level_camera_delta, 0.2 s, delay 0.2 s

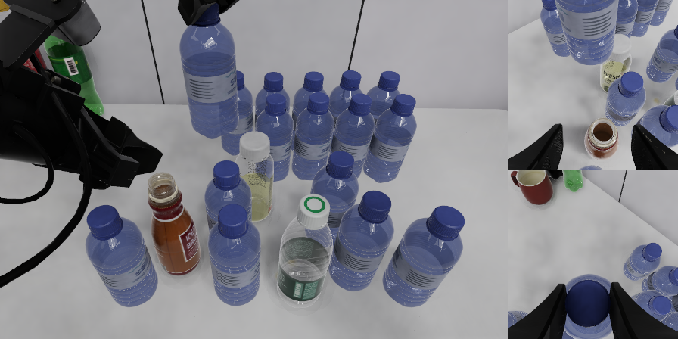R -50 121 361, -44 75 49, 74 0 67, 29. L -120 215 254, 42 72 56, 80 1 -60, 53. Camera 440, 0 70 72, 100 -1 0

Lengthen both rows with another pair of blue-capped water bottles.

R477528531504501504481 L492518485493501505501
